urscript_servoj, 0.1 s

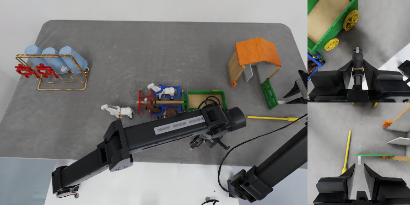R joints -41 134 122 -91 -18 -140, 331 -535 80, 2 37 -93, 99 9 5, 23. L joints -71 143 135 -71 -6 -26, 185 -189 60, 14 -13 -98, -69 -72 0, 28. Camera 3 -16 717, 43 3 -90, 3 -100 -2
servoj([-0.7214, 2.3301, 2.1258, -1.5884, -0.3078, -2.4423]) # right
rq_move(190) # right
servoj([-1.2342, 2.4969, 2.3561, -1.2426, -0.1034, -0.4595]) # left
rq_move(177) # left

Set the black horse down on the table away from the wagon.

rq_move(206) # left
